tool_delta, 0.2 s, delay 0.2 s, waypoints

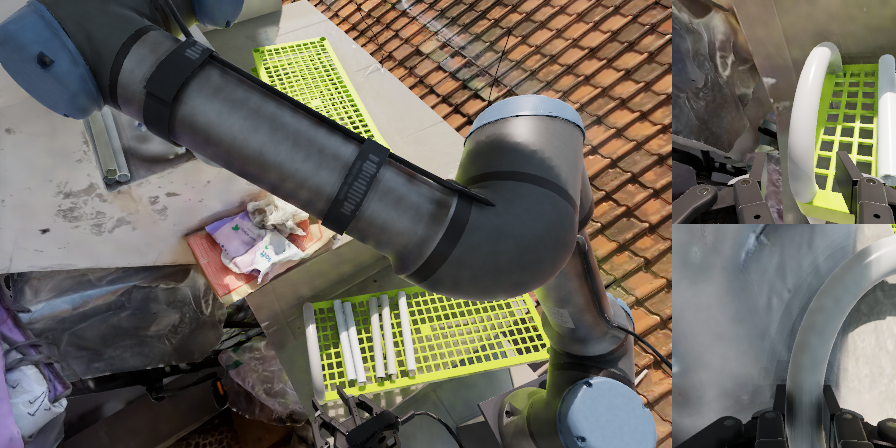R -248 420 477, -1 99 17, 100 0 8, 24. L -23 767 90, -52 48 70, 85 26 45, 49. Camera 911, -1 84 54, 100 1 0

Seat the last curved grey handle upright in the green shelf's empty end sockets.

R498502484501500502476 L500500500499500499499
